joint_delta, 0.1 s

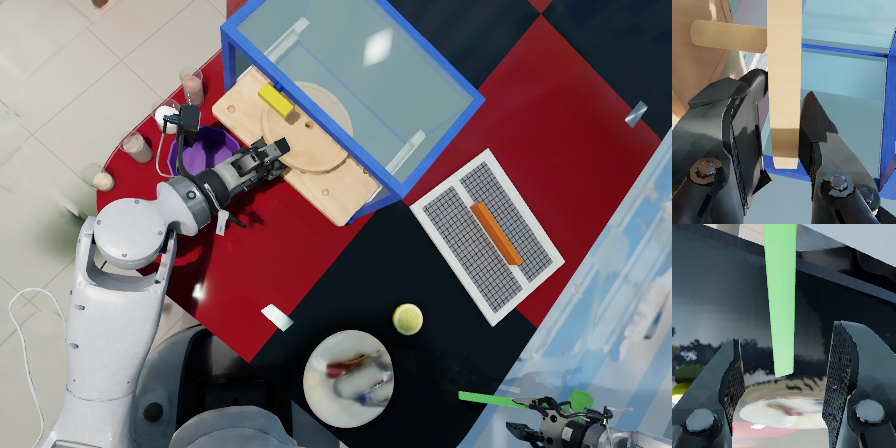R joints -79 29 -4 -100 105 2 35, 2 -539 69, 9 30 -95, -96 27 0, 39. L joints 77 -100 -77 -98 19 23 -46, 479 -58 210, 57 -78 -25, 15 -20 97, 12. Camera 297 3 846, 10 -22 -97, -2 -97 22

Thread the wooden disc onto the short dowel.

R500500500500500500500499 L500513510506483496515488
